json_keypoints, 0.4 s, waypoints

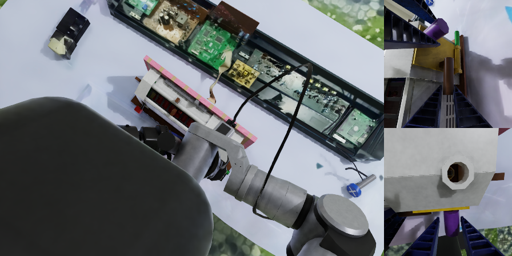R 221 -74 104, 16 -10 -98, -9 -99 9, 35. L 234 6 65, 45 -75 -48, -70 3 -71, 20. Camera 145 -71 989, 15 10 -98, 54 -84 0
{"right": {"points": [202.1, -62.1, 221.8, 223.7, -46.8, 101.6, 218.9, -101.8, 106.5]}, "left": {"points": [179.9, 96.5, 122.8, 220.4, 6.8, 51.4, 248.2, 5.6, 79.6]}}

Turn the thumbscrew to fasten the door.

{"right": {"points": [206.4, -36.5, 217.2, 226.1, -64.0, 101.7, 224.4, -83.0, 107.7]}, "left": {"points": [180.1, 96.4, 123.0, 220.9, 6.7, 51.9, 248.1, 5.5, 79.5]}}
